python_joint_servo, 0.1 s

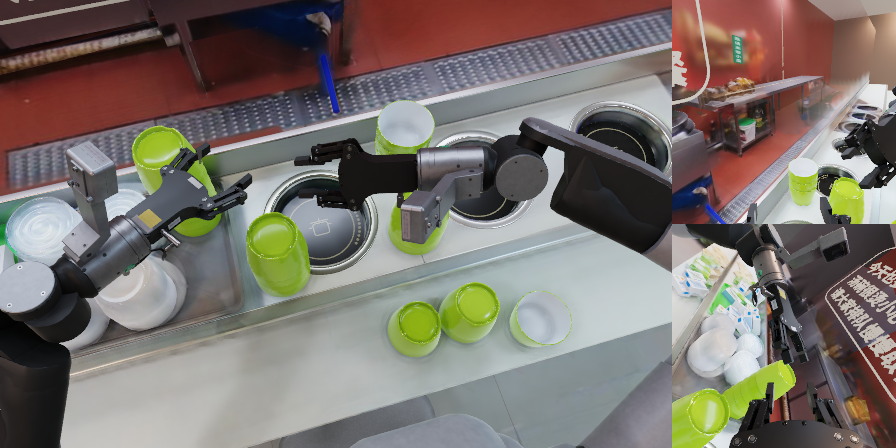R joints 131 56 -118 -108 63 -13 23, 436 15 487, 33 93 -15, 64 -10 76, 36. L joints -64 63 34 -106 -82 43 -25, 492 118 474, 53 -83 -19, -84 -54 1, 70. Camera 121 76 1047, 39 -12 -91, -30 -96 0
right.servo_j([2.295, 0.983, -2.052, -1.878, 1.108, -0.227, 0.400])
right.gripper.move(0.036)
left.servo_j([-1.112, 1.100, 0.598, -1.847, -1.424, 0.752, -0.440])
left.gripper.move(0.070)

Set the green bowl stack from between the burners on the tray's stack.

right.servo_j([2.295, 0.988, -2.058, -1.880, 1.101, -0.227, 0.393])
right.gripper.move(0.035)
left.servo_j([-1.113, 1.100, 0.598, -1.846, -1.423, 0.751, -0.439])
